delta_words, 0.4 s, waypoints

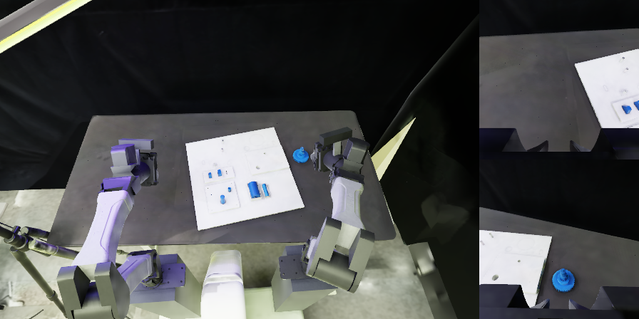R 251 786 538, -29 42 86, 95 0 32, 26. L -305 787 468, 3 67 75, 100 1 -5, 29. Camera 926, -1 83 56, 100 2 0

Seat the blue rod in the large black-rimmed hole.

R tipaway 0 open 1 L left 45 up 10 away 24 tipaway 1 ccw 6 tipright 1 close 1
